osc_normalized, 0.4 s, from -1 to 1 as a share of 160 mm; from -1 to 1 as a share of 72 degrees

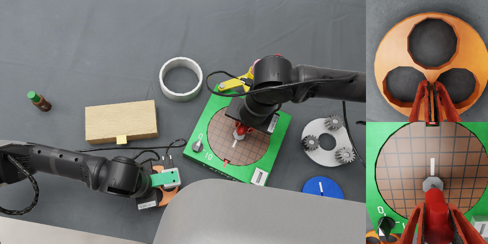R 385 -42 118, -3 0 -100, -31 -95 1, 22. L 228 165 15, 6 -16 -99, -94 -34 0, 4. Camera 160 73 787, 31 4 -95, 13 -99 0

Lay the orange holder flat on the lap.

[0.006, 0.002, 0.034, 0.000, 0.000, 0.000, 0.79, -0.019, -0.001, 0.048, 0.000, 0.001, 0.000, 1.00]
